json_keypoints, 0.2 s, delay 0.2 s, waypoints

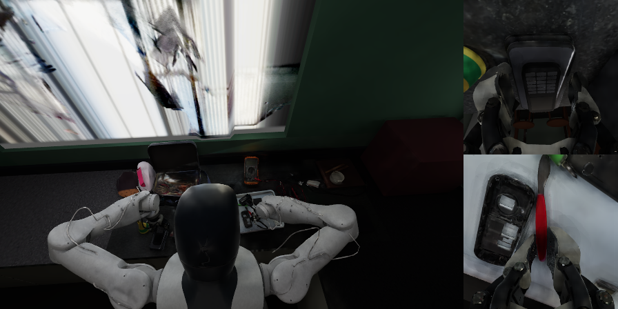R 368 -208 15, 25 19 -95, 60 -80 0, 11. L 328 316 34, -10 -1 -99, -10 -99 2, 63. Camera -126 -67 1145, 65 -3 -76, -6 -100 -1
{"right": {"points": [338.0, -230.5, 128.9, 358.4, -195.5, 14.9, 377.0, -220.6, 14.8]}, "left": {"points": [339.7, 317.5, 153.3, 323.6, 274.4, 34.9, 331.8, 357.1, 32.9]}}

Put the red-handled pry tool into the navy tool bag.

{"right": {"points": [338.1, -227.8, 161.0, 362.4, -197.5, 47.0, 374.2, -213.6, 47.0]}, "left": {"points": [340.1, 315.8, 179.2, 323.6, 274.8, 60.3, 332.4, 356.8, 59.3]}}
